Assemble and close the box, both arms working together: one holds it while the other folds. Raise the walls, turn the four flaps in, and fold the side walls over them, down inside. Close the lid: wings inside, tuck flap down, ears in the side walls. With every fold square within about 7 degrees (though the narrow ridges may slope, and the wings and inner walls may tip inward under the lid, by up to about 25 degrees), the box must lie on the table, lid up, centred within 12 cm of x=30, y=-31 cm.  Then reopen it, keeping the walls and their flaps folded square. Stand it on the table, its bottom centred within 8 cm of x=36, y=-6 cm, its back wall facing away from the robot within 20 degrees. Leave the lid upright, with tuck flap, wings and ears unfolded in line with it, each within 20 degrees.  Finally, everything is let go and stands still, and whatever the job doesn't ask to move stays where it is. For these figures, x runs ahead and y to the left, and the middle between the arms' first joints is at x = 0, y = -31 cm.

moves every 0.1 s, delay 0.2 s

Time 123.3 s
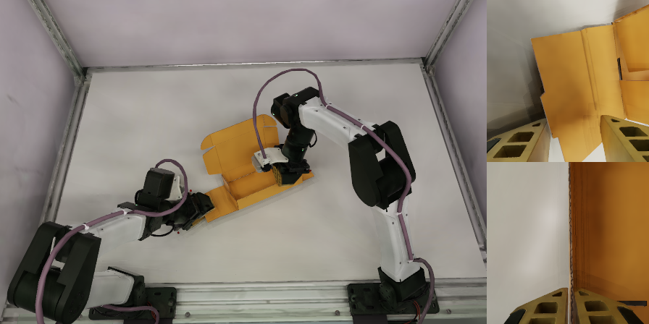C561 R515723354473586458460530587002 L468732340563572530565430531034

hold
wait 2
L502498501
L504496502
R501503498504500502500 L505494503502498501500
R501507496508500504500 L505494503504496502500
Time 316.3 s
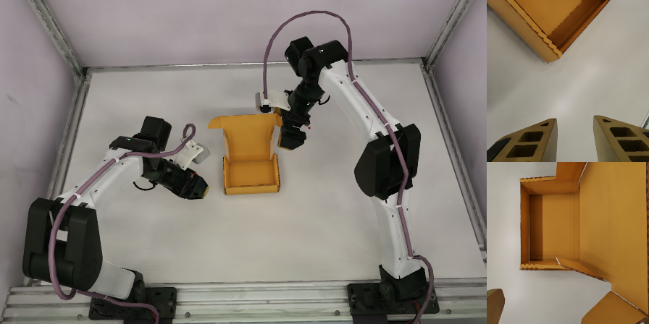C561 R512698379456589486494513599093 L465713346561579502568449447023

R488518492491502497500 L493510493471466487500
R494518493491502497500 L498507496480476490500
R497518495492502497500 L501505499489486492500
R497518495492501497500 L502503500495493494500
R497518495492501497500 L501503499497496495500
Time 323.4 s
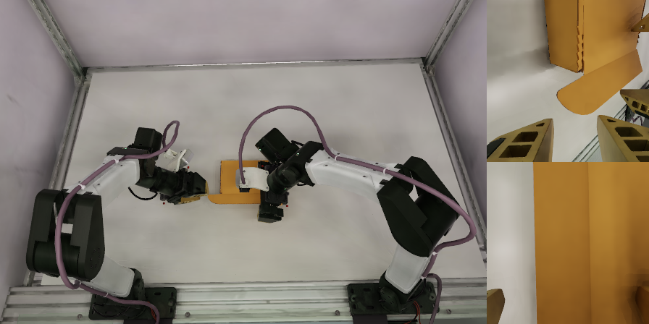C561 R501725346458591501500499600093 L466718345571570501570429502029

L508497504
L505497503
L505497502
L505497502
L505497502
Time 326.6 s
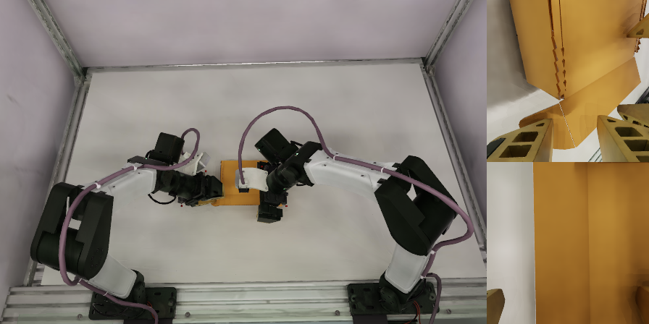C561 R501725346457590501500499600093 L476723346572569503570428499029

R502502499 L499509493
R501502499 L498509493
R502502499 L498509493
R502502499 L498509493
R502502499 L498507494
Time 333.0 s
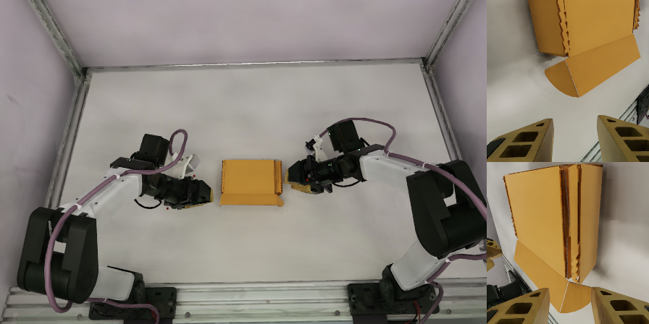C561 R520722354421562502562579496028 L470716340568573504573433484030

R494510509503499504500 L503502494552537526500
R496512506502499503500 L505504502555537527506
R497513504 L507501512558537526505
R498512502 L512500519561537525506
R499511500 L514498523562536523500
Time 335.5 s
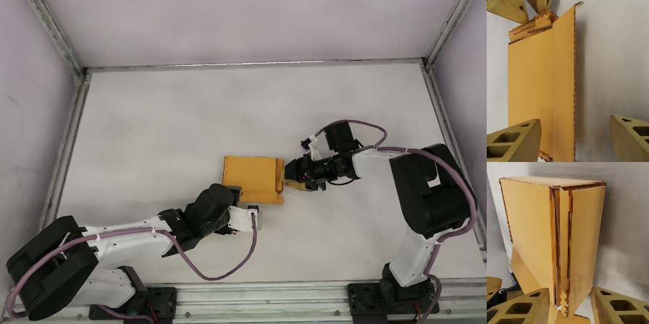C561 R518727359418557502557582499028 L490721342548567557500565424048

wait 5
R503500503499503499500 L499503509500503500500
R505501506499506499500 L498504519500506501500
R505502506499506499500 L500502521500506500500
R505502507501505499500 L508496517500507498500
R503499509503503499500 L514487508501507496500
R503499510504503499500 L512484504500506496500
R503499509504502499500 L509482500499505497495
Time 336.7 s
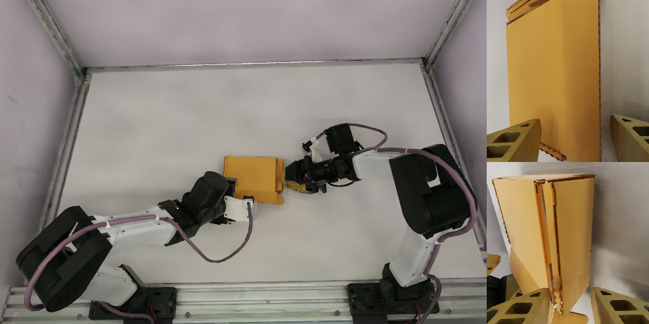C561 R518728358418557501557582494028 L486724350545569557498565424048

R503499509504502499500 L506481498499504498495
R503499508504502499500 L504479496498504498494
R502499506503502499500 L503476495498504498495
R501499504 L502476496498503498494
L502478496498503499494
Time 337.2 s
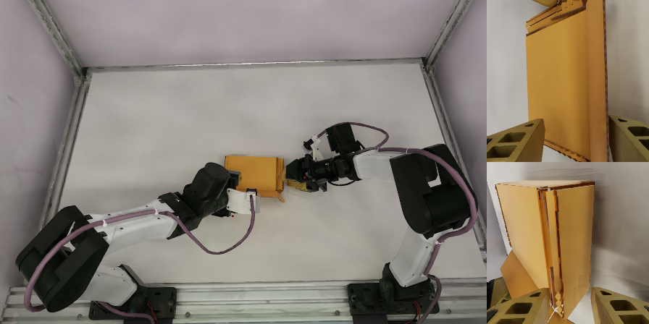C561 R519727359418557504557582495028 L489718352547567557497566425041

L501483495497503499500
L501488493497503499500
L501489493498503499495
L502487494498503499500
L503484496498503498500
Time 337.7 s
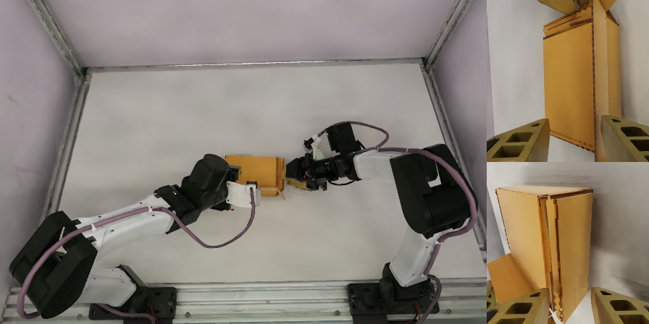C561 R519728360418558505557582496028 L489713353547567557497566425034

L503482498499503497500
L502485496499503497500
L501489494499503498500
L502490493498504498500
L503490493499504498500
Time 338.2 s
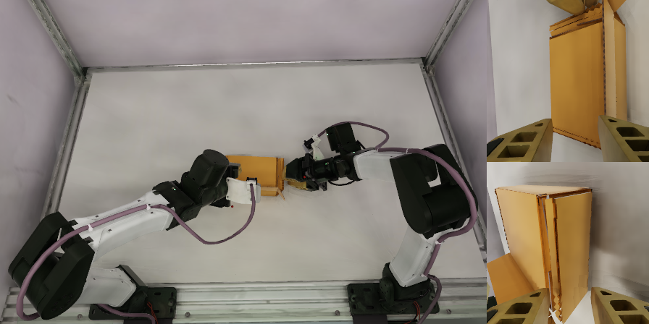C561 R519728360419558505558582495028 L489711355547567557497566425030

L503490494499503497500
L503491493499503497500
L503491493499503497500
L503492494499503498500
L502495496
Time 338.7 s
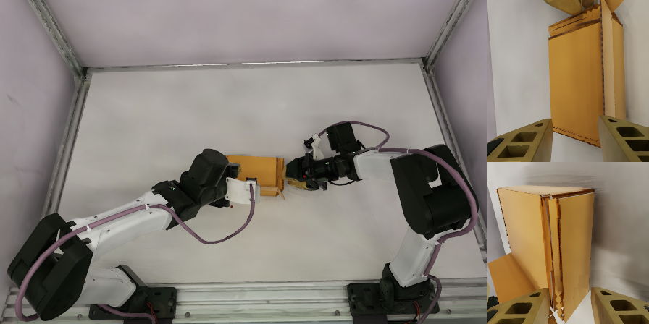C561 R519727360418558506557582496028 L489710354547568556497565424030

L502499498
hold
hold
hold
hold
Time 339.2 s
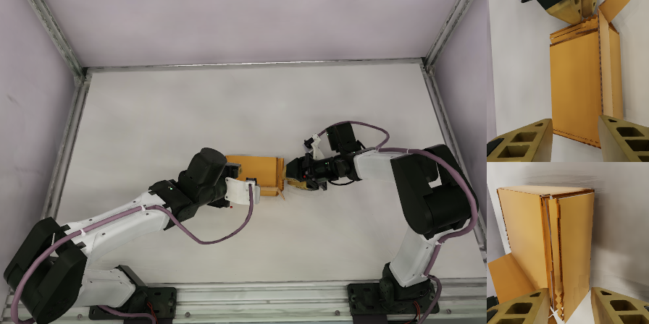C561 R519727360418558506557582496028 L489708353550568554496565424030

L500501499494500500500
L501501498487500501500
L501503498480500501500
L501510495474499503500
L498521490472499504500
L496525486473500505500
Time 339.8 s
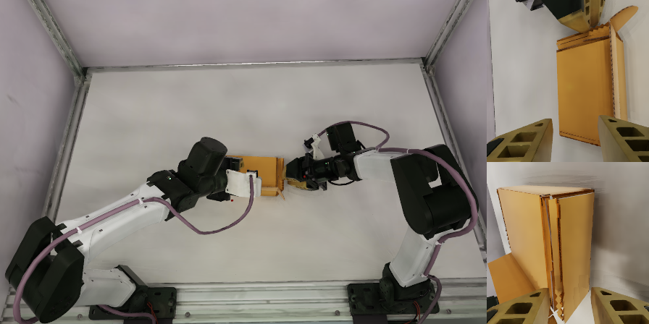C561 R519727360418558506557582496028 L491703354552570549496559420030

L495524485475500504500
L496521487477499504500
L498519488475499504500
L498518488472499504500
L497524489477499504500
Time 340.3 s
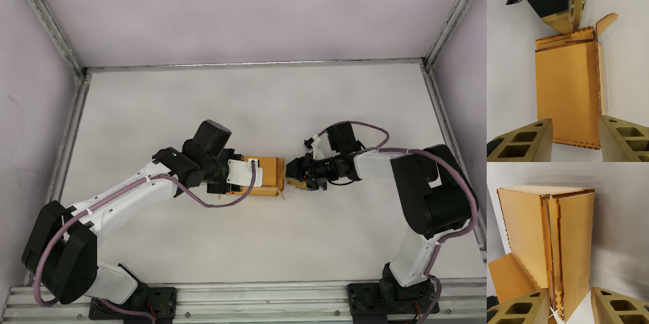C561 R519727360418558506557582496028 L491705353550581531494539408030

L496530489483499503500
L495535488487499503500
L496535491490499503500
L495537493491499503500
L496534495492498503500
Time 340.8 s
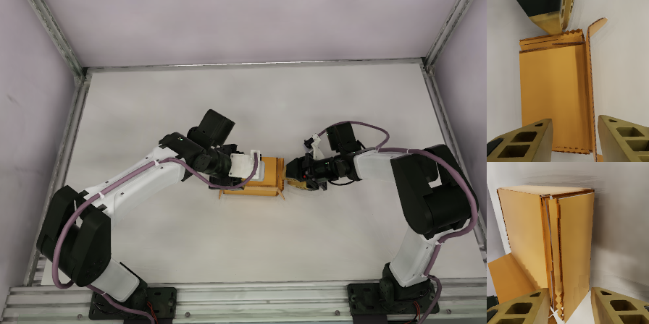C561 R519727360418558506557582496028 L492707353549585519493525403030

L497531497493498502500
L498529497494499501500
L497528496494499501500
L497528496494499502495
L497528496494499502495
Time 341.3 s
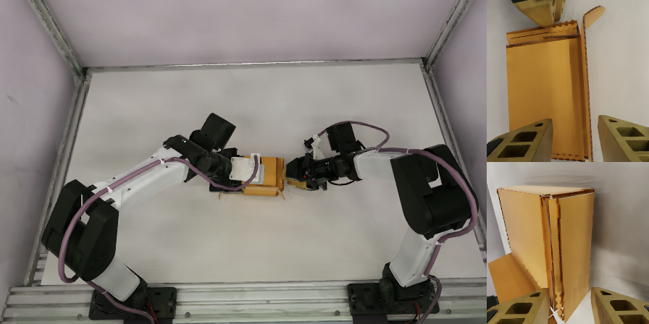C561 R519727360418558506557582496028 L491712353549586517493523403030

L497526495494499502500
L496525494494499502500
L496523494494499502500
L496522494494499502500
L496522494494499502500
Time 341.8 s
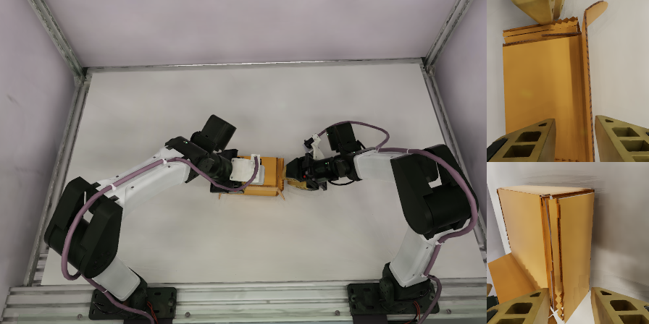C561 R519727360418558506557582496028 L492714354549586517493523403026

L496522493494499502500
L496519494495499502500
L496516495496499503500
L495514497497498503500
L496506500499498503500
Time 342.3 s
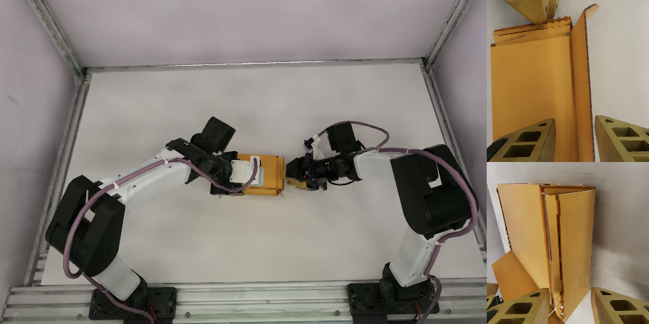C561 R519727360418558506557582496028 L492717353550586514493519402026

L499495503
L500491505503499500500
L501491504503500499500
L502491504503500499500
L502491503
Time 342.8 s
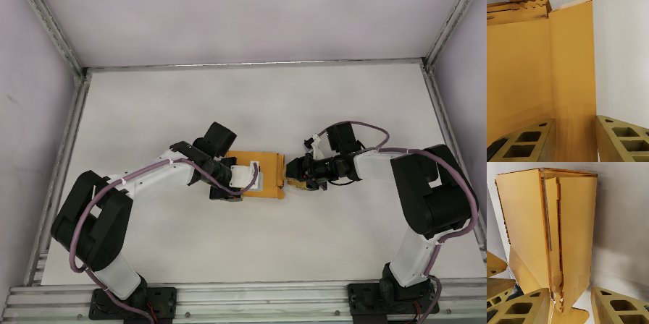C561 R519727360418558506557582496028 L490722351546588510494515401026

L502491503
L502491503
L502492503
L502493502
L501497500
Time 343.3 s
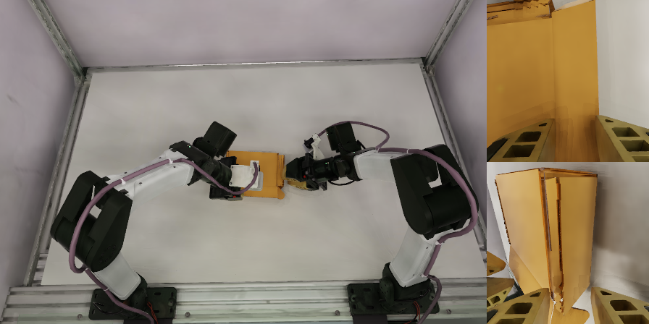C561 R519727360418558506557582496028 L490721352546588512494516402026

hold
hold
hold
L500492496500500500504
L499483494
L499481491506500500508
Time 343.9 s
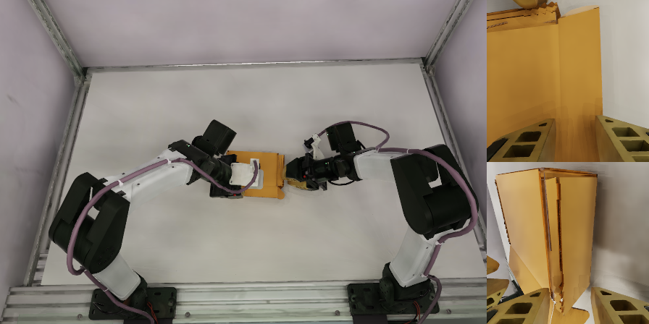C561 R519727360418558506557582496028 L491719352547587513494518402026

L497485489512500500506
L497496485516500501509
L497507484517500501506
L498513490519499501509
L500512495522498499506
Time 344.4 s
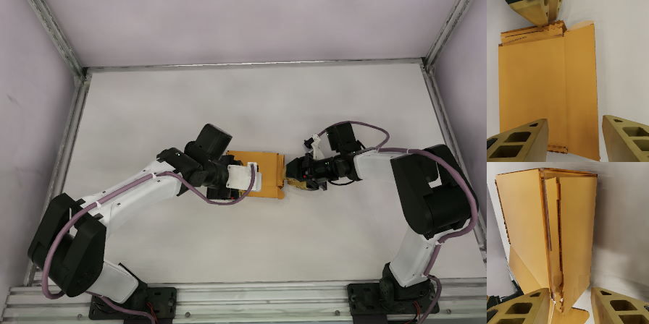C561 R519727360418558506557582496028 L490712349549584524494531405038

L501512498522498498508
L502512500522498497505
L503510509516497497500
L504509513511498498500
L505506516508498498500
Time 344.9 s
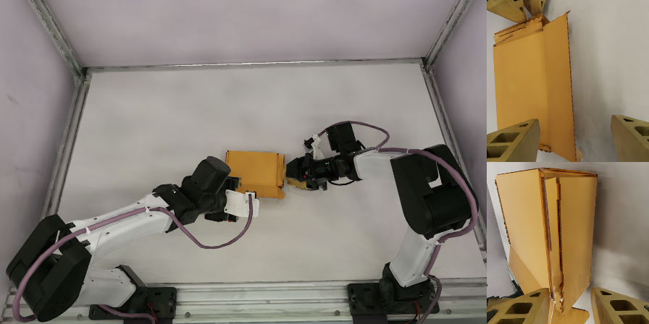C561 R519727360418558506557582496028 L488718343549577541492551414049

L503511511505499499500
L501517508
L499521506
L498522506
L497522506500500503500
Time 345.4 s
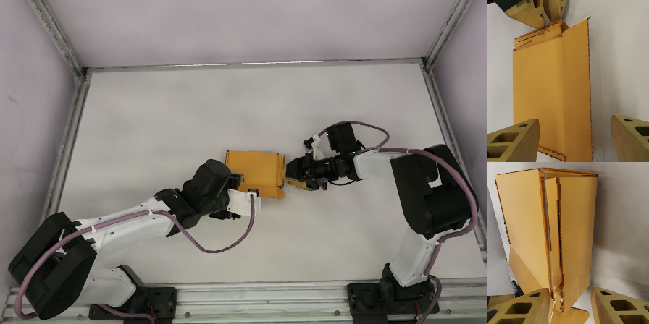C561 R519727360418558506557582496028 L491717347551571548496558419049

L497520505
L497517503
L497515501
L497515500
L496515500
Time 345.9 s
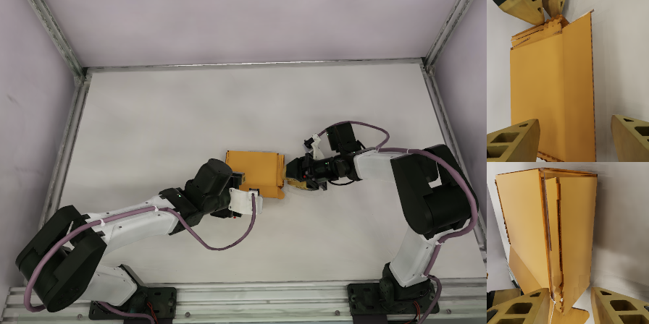C561 R519727360418558506557582496028 L491719349551571549496558419049

L496515500
L496514499
L498509499
L500503500
hold
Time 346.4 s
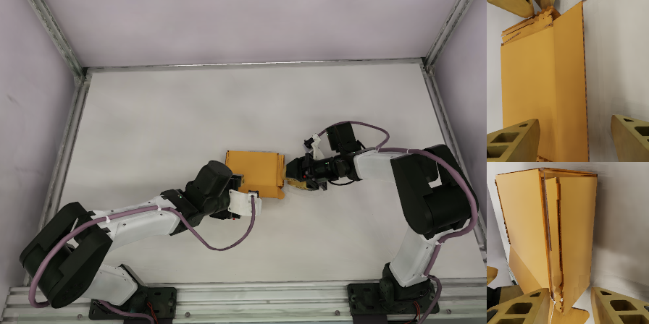C561 R519727360418558506557582496028 L490722349550572548494558419049

hold
hold
hold
L499504504
L500507508
L500505512
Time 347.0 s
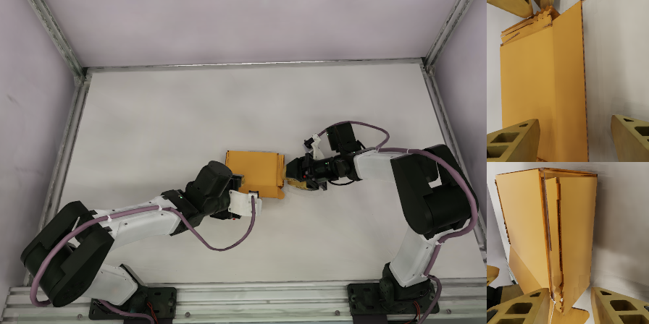C561 R519727360418558506557582496028 L490722349550572548494558419049

L503500514
L506491513
L509485513501502497500
L511481510502503496495
L510482506501503497495
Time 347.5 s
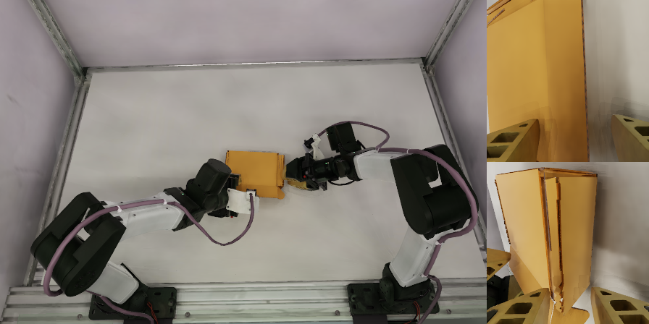C561 R519727360418558506557582496028 L488726352546574548494557418049

L508487502499503498494
L507487501499503498494
L507486501498502498494
L506486501498502498494
L506486501499502498494
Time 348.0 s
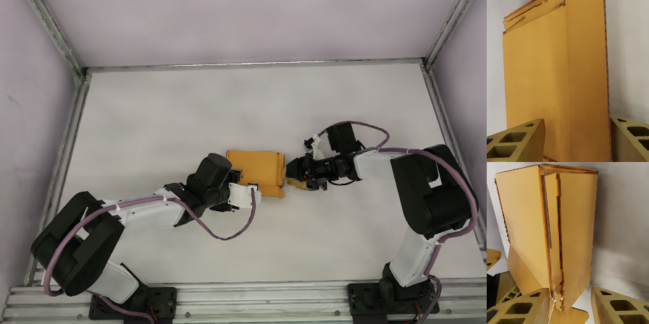C561 R519727360418558506557582496028 L489724355547573550494559419042

L505487502499502497494
L505489500499502497494
L506489500499502497494
L506489499499502497494
L506489499499502497494
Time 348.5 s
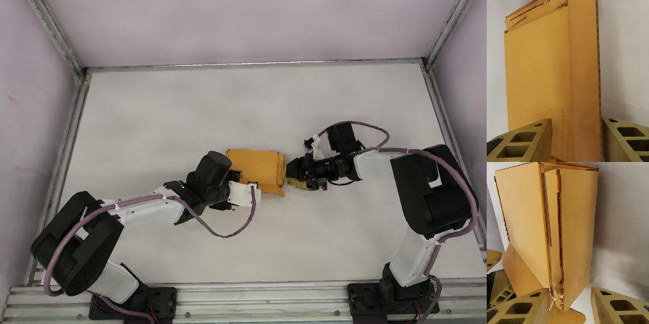C561 R519727360418558506557582496028 L489723356547573549494558419030

L506489499499502497494
L506489499499502497494
L506489499499502497494
L506489500500502498494
L504490500
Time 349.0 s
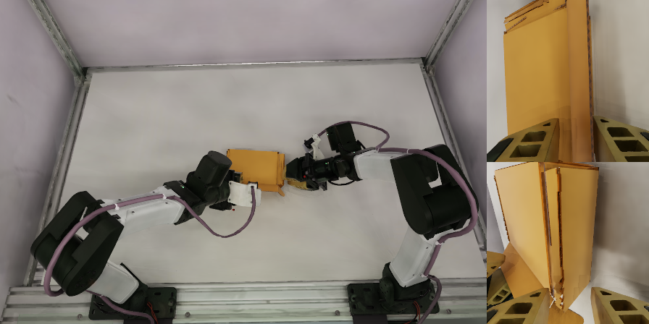C561 R519727360418558506557582496028 L489723355547573549494558419019

L502493500
L501495499
L501497500
L501498500
hold
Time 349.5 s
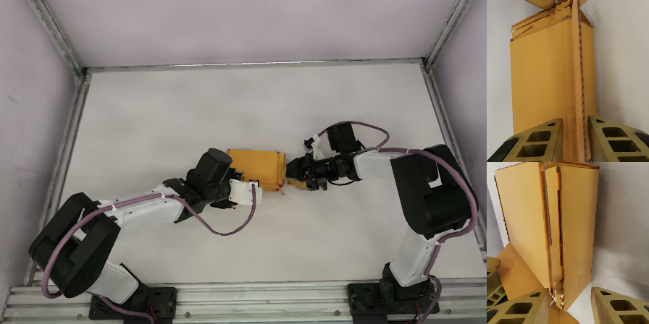C561 R519727360418558506557582496028 L490721355549573548494557418015

hold
R503498502 L501499500500500500495
R505496504500501501500 L500500500500500500495
R505496509 L500500499500500500495
R503495512 L500501499500500500495
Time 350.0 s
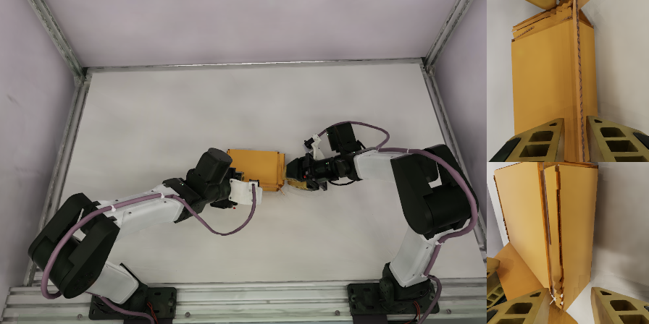C561 R519727360418558505557582495028 L491720355549573548494558418012

R500495512 L500501499500500500495
R499497514
R499501513
R500504513
R500506510
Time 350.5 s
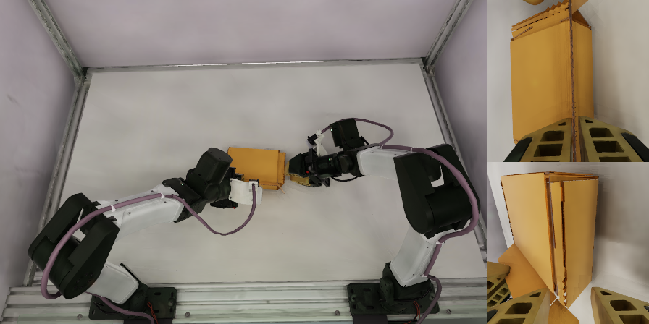C561 R520725363418557507556582494028 L491720355549573548494558419001

R500508508
R500508507
R500508507
R500507506
R499506506
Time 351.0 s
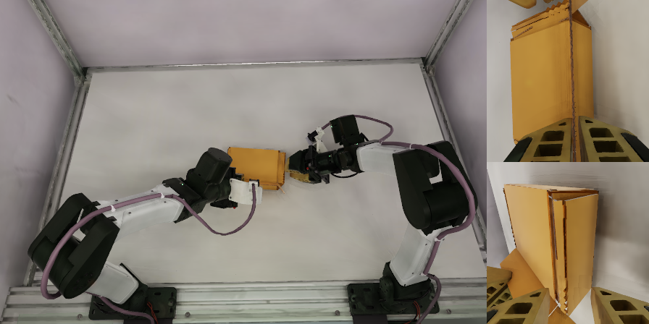C561 R521725365418556507556583494028 L491720355549573548494558419001

R499505506
R499505505
R499505503
R500503501
hold
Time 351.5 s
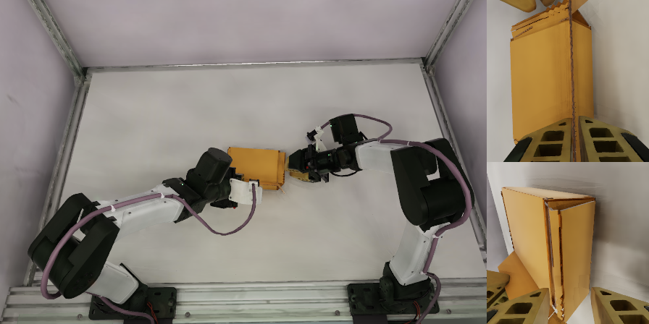C561 R520727366418557507556582495028 L491720355549573548494558419001

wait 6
L500498500
L500495500
L500491501
L499486501
L500483502
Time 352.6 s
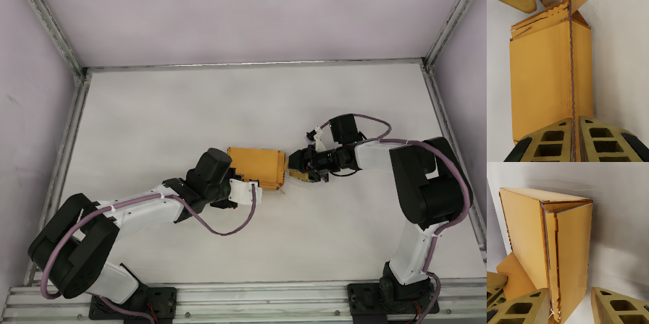C561 R520727366418557506557582495028 L490720355549573548494558419001

L501480503
L502476506
L502475507
L501475508
L501476508
